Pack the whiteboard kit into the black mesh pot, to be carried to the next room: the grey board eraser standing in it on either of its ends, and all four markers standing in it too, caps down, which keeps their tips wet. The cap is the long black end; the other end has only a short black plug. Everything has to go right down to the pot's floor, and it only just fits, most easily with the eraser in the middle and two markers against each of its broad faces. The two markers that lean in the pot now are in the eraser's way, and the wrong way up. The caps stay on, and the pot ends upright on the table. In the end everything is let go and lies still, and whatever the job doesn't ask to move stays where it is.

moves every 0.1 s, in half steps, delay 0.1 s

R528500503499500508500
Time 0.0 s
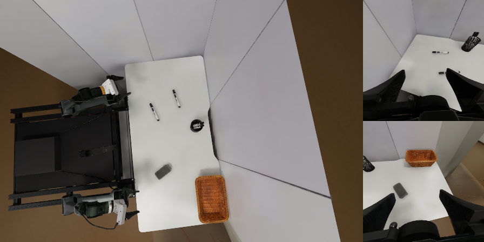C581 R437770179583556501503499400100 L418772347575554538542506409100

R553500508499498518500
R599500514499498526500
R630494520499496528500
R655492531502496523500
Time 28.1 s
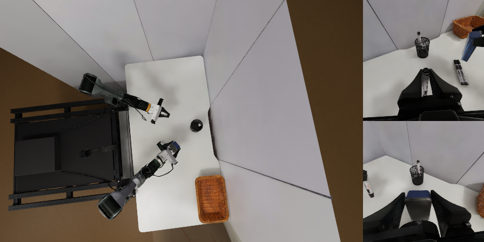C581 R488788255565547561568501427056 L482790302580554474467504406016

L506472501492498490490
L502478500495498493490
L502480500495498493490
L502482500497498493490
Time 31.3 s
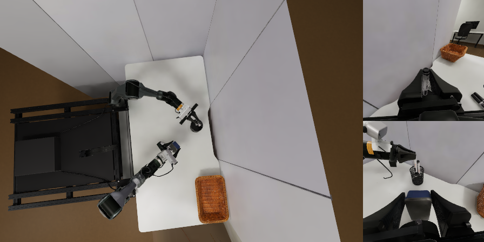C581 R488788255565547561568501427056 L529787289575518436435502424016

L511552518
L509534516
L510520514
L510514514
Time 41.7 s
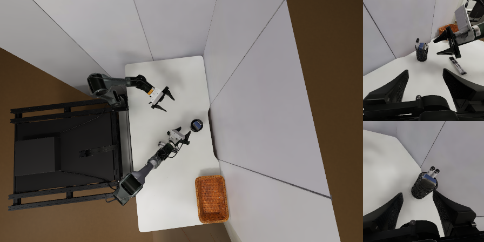C581 R502803277555553564583459463066 L484786316573544448442501419084

R410548459417446497500
R433534467441460499500
R433530469443456502500
R427526468442450503494
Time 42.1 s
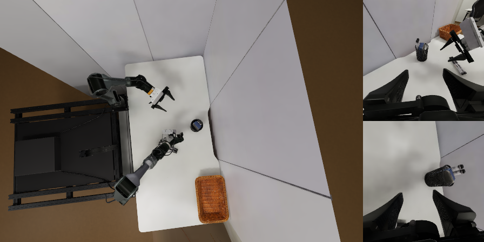C581 R490809270540577550586450507066 L484786316573544448442501419084

R414526460432438504494
R411528453428432505495
R410528447426430506500
R415526445429430507500
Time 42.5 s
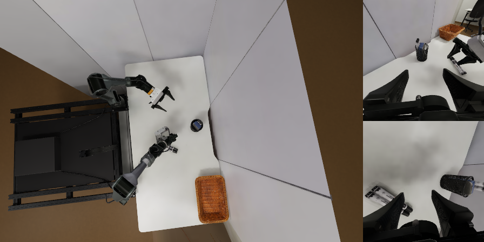C581 R479812264525592531578462550060 L484786316573544448442501419084

R419526444429430507500
R430528448438440507500
R440528452444448506500
R458520464460464505500
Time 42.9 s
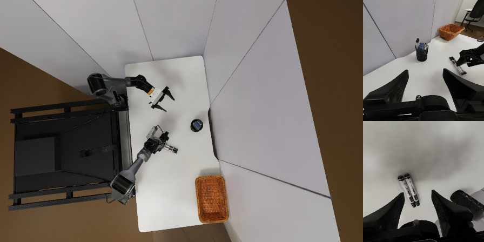C581 R469814258515599505554487583060 L484786316573544448442501419084

R470514474471474503500
R483508485483486503500
R488504490489492502500
R489504492491496502500
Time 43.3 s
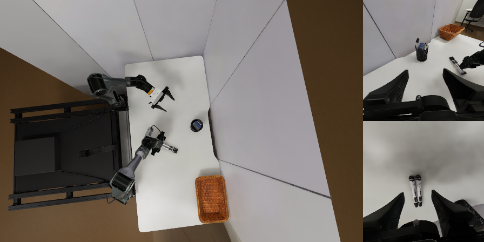C581 R466816255515599495543498590060 L484786316573544448442501419084

R489504492493496503500
R489504492493498503500
R489504492493498503500
R491504492493498503500
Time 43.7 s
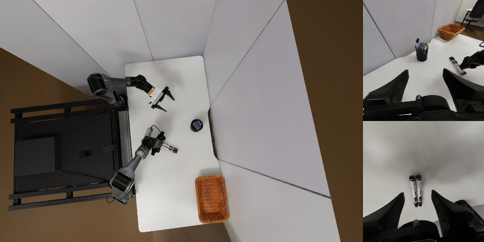C581 R466816255515599495542499591060 L484786316573544448442501419084

R495502495
hold
hold
hold
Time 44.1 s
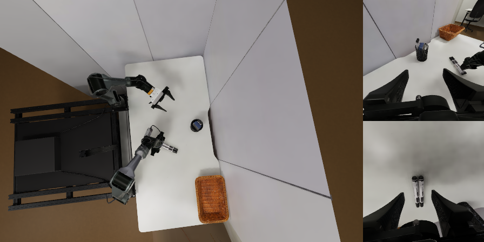C581 R465816254514599492541501591060 L484786316573544448442501419084

hold
R496512501
R494524501
R492542500
R492556500
R494556501
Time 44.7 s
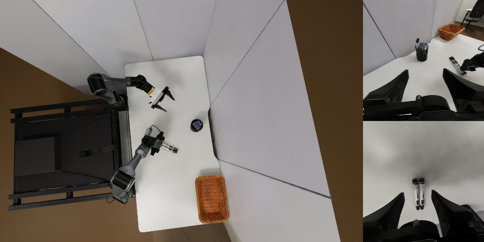C581 R464819254513599491541503591060 L484786316573544448442501419084

R496552499502500500500
R498536500
R498526498
R498516498
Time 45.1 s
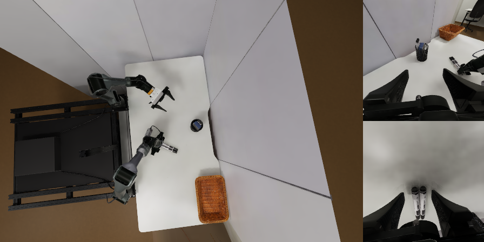C581 R463827255513599491540503592060 L484786316573544448442501419084

R499514496
R499510496
R499508496
R499506496
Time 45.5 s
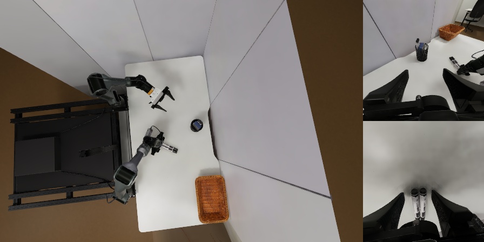C581 R463828255513599492540502592060 L484786316573544448442501419084

R501506496
R499506496
R500506498
R500504498500500500460
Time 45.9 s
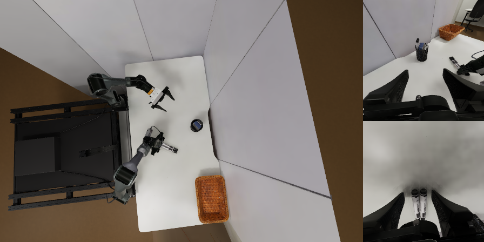C581 R463828255513599492540502592060 L484786316573544448442501419084

R500502498500500500460
R500500500500500500460
R500500500500500500469
R500500500500500500469
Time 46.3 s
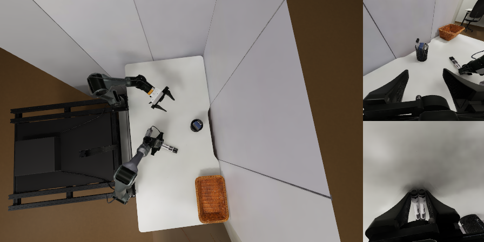C581 R463829254513599492540502592031 L484786316573544448442501419084

R500500500500500500469
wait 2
R500484500
R500468498502502500490
R506448501510514502490
R509430504520526504490
R517426505533546506490
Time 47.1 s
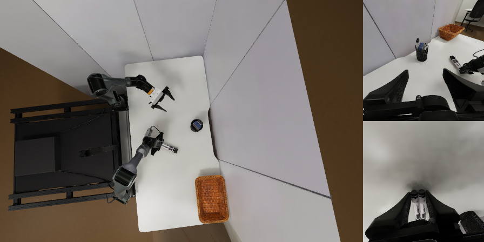C581 R463825255513599494543499591031 L484786316573544448442501419084

R525428507545562508490
R533432508553574508490
R538432515560580505490
R541430518563582502490
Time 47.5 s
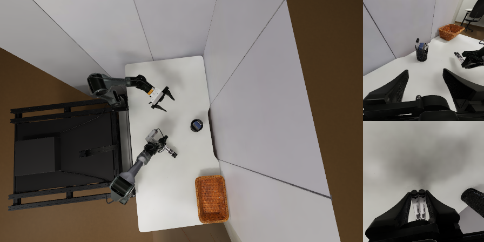C581 R466816254511599512570484570031 L484786316573544448442501419084

R545428519563582500490
R550428515563582500490
R553426512565582498490
R553426508569580499490
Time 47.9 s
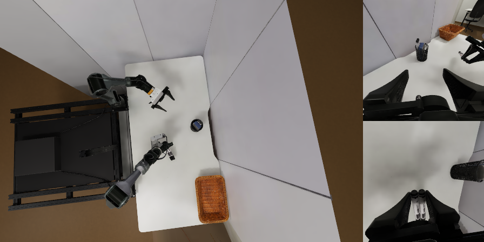C581 R471808255521591534592469524031 L484786316573544448442501419084

R556424506571578499490
R558422505575574500490
R560418503577572500490
R559418499577566500490
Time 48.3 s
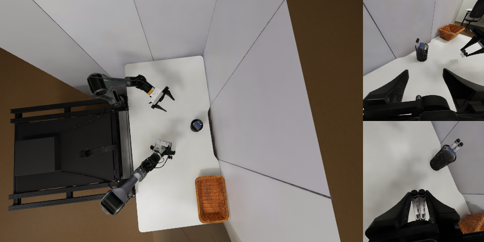C581 R477801256540576551592470473031 L484786316573544448442501419084

R558420495577562502490
R550426493571550501490
R544434494559540499490
R534444494543528498490
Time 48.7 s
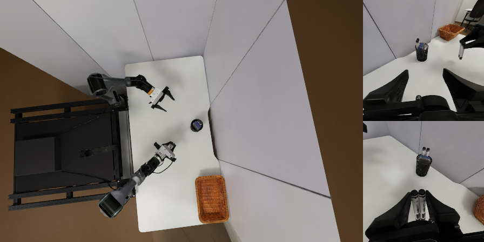C581 R484794256557557559576491436031 L484786316573544448442501419084

R527454497531518496490
R519464497519510495490
R514470499513506496490
R510474500509504496490
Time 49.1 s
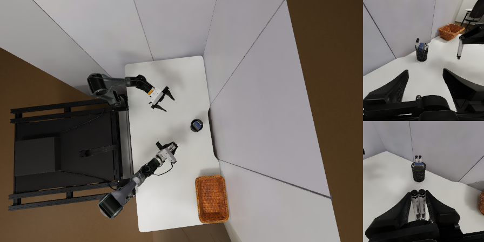C581 R486791255562550560569501428031 L484786316573544448442501419084

R510474502507502493490
R510474502505502493490
R510474502505502493490
R508478501505502495490
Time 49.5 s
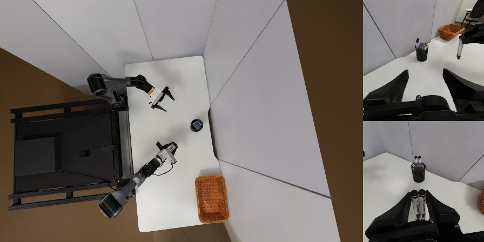C581 R487791255563549560569502427031 L484786316573544448442501419084

R506482501503502494490
R506488501
R504492501
R502496502
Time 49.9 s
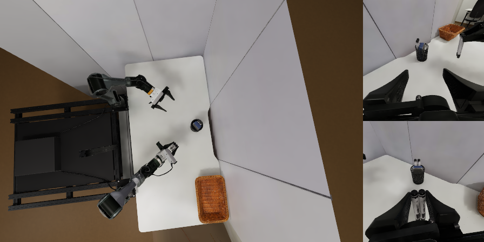C581 R487789255564547560568501427031 L484786316573544448442501419084

R502496502
R500496502
hold
hold
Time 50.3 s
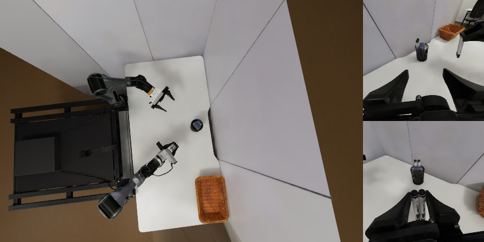C581 R488788255565547560568501427031 L484786316573544448442501419084

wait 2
R515488517504498499490
R533476531507500495490
R562458558512500488490
R583454577515500485490
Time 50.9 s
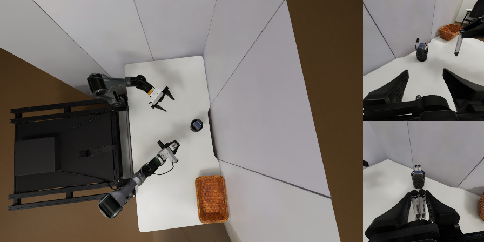C581 R491784259566542562568502427031 L484786316573544448442501419084

R597444589518500481490
R604438595520500479490
R596444585518500479490
R586454575516500481490
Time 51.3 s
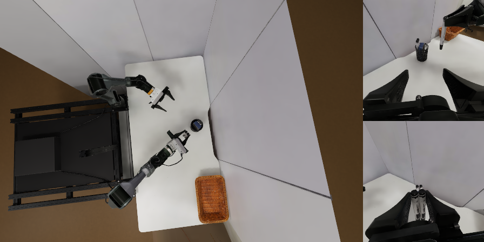C581 R507774275570527566568501427031 L484786316573544448442501419084

R561480552511500486490
R544502537508500491490
R525524519
R517538509
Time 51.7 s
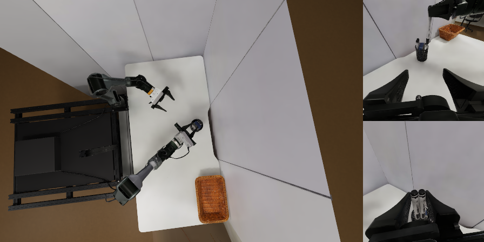C581 R517769284572516568568501427031 L484786316573544448442501419084

R511544504
R510542502
R508548501
R504556499
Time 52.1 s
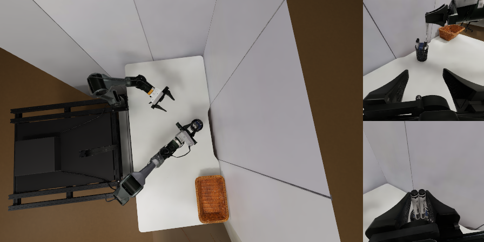C581 R519774285572516568568501427031 L484786316573544448442501419084

R504576499
R502594498
R503606496
R501610496
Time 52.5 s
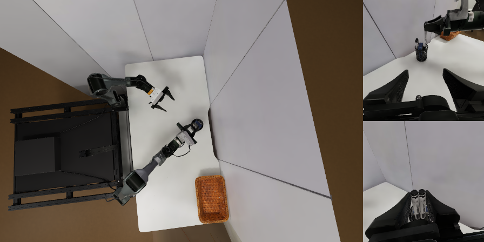C581 R520783286572514568568501427031 L484786316573544448442501419084

R501596496
R499582496
R499560496
R497544495
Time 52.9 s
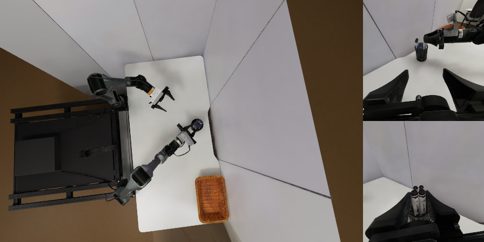C581 R520796286572515567568500427031 L484786316573544448442501419084

R497534495
R497528495
R497526495
R497524493
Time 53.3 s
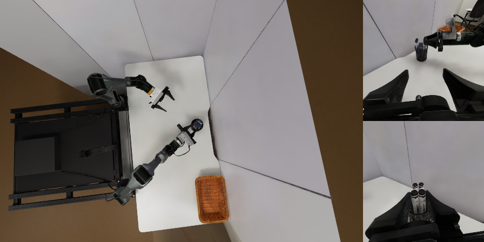C581 R520798286573514567568500427031 L484786316573544448442501419084

R497522493
R497522493
R497520495
R498514498
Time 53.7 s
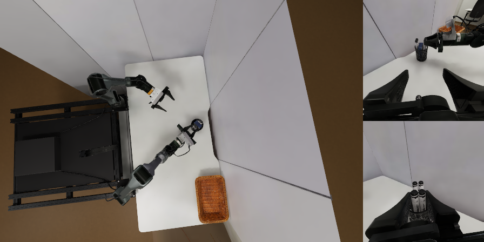C581 R520800285572515567568501427031 L484786316573544448442501419084

R498506500
R500502500
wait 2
R500500500500500500514
R500500500500500500512
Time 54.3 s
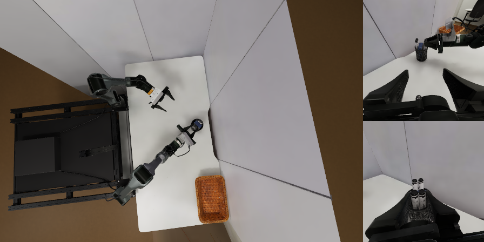C581 R519801285572516567568501427032 L484786316573544448442501419084

R500500500500500500510
hold
hold
hold
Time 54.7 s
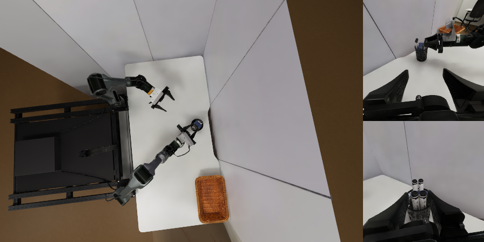C581 R519801285572516568568501427042 L484786316573544448442501419084

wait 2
R491496492
R485490485
R471478472
R460460462
R448448452
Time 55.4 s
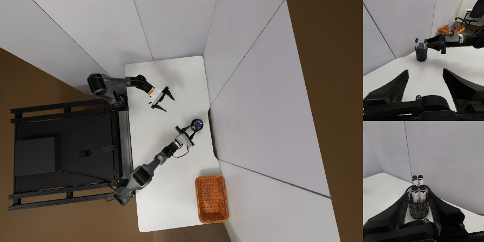C581 R516801282572518567568501427042 L484786316573544448442501419084

R439442444
R437446444502500498511
R440450448502500498511
R456462463502500498538
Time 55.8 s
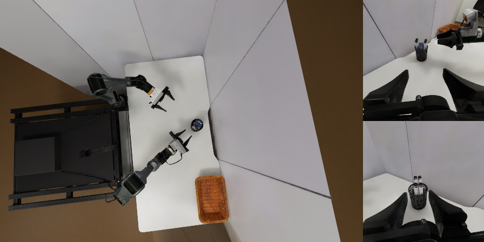C581 R507793273572518567568501427049 L484786316573544448442501419084

R470472476502500498533
R486480489502500498519
R493486497
R496488501
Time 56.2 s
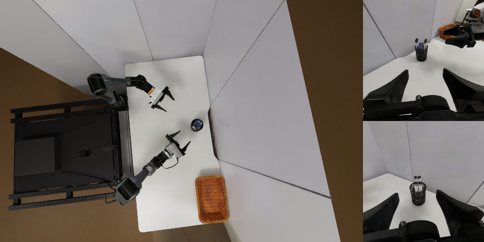C581 R502790268572518567568501427084 L484786316573544448442501419084

R496490501
R498490502
R498490502
R498492500
R500494500
hold
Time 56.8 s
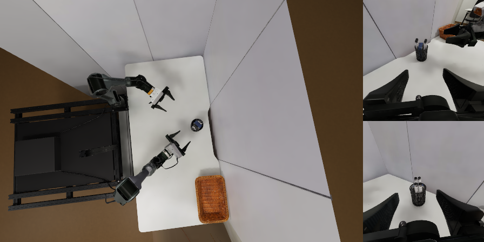C581 R502789268572517567568501427084 L484786316573544448442501419084

hold
hold
hold
hold
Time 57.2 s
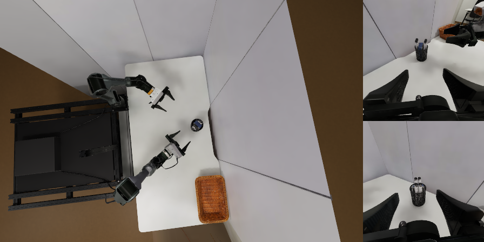C581 R502789268572517567568501427084 L484786316573544448442501419084

hold
hold
hold
hold
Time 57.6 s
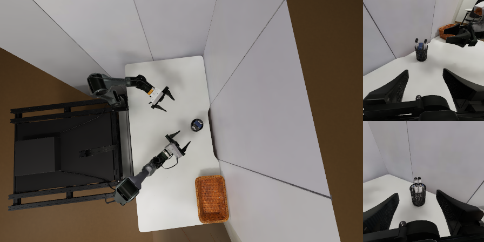C581 R502789268572517567568501427084 L484786316573544448442501419084

hold
hold
hold
hold
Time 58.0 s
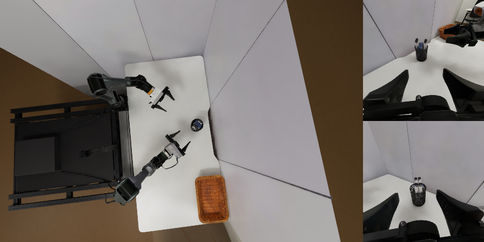C581 R502789268572517567568501427084 L484786316573544448442501419084

done
